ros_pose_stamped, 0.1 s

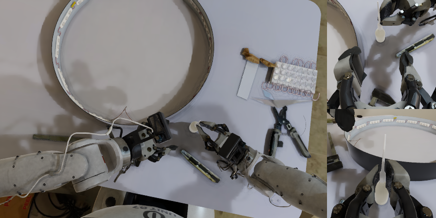R 336 -85 109, 44 90 2, 90 -44 3, 9. L 283 2 156, 45 -68 -58, -83 -55 1, 59. Camera 220 3 897, 18 3 -98, 19 -98 0
right_pose: {position: {x: 0.3357, y: -0.0852, z: 0.1095}, orientation: {x: -0.586, y: -0.379, z: -0.614, w: 0.368}}
right_gripper: {position: 0.0091}
left_pose: {position: {x: 0.2827, y: 0.0017, z: 0.1560}, orientation: {x: 0.785, y: -0.418, z: 0.401, w: 0.218}}
left_gripper: {position: 0.0589}

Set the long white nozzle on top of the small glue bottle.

right_pose: {position: {x: 0.3348, y: -0.0854, z: 0.1034}, orientation: {x: -0.587, y: -0.380, z: -0.614, w: 0.368}}
right_gripper: {position: 0.0483}
left_pose: {position: {x: 0.2829, y: 0.0020, z: 0.1559}, orientation: {x: 0.784, y: -0.419, z: 0.402, w: 0.218}}
left_gripper: {position: 0.0600}
